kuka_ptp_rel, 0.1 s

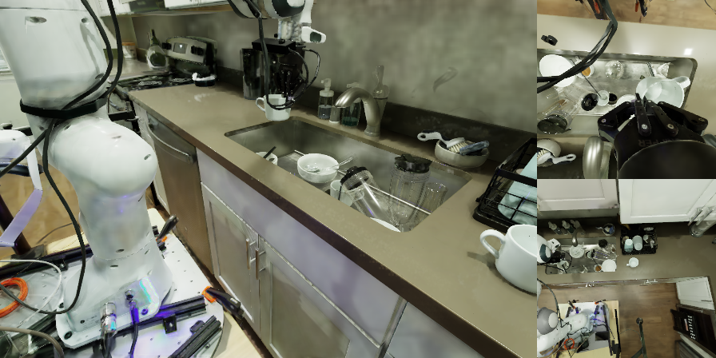R joints 15 -1 -4 -113 2 111 9, 535 115 147, -5 3 -100, -5 100 3, 7. Camera -20 -489 354, 54 68 -50, 78 -62 0

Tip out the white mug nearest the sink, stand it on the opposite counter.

PTP_REL {A1 1.39, A2 1.45, A3 1.44, A4 1.78, A5 -0.23, A6 -0.15, A7 2.92}
GRIP(0.1)
